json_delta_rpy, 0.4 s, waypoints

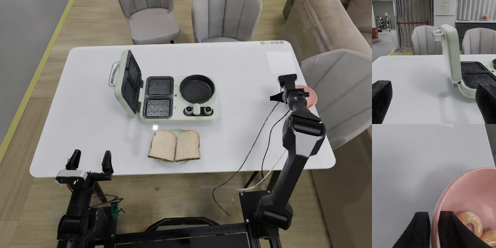R 527 -493 45, 57 -29 -77, -10 -95 29, 6. L 184 286 198, 100 -4 -1, -4 -100 -3, 83. Camera -109 -33 884, 51 1 -86, -1 -100 -2

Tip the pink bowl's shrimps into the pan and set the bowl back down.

{"right": {"position": {"x": 3.5, "y": 31.1, "z": 48.2}, "rotation": {"roll": 3.2, "pitch": -4.1, "yaw": -1.7}, "grip": 0.00}}
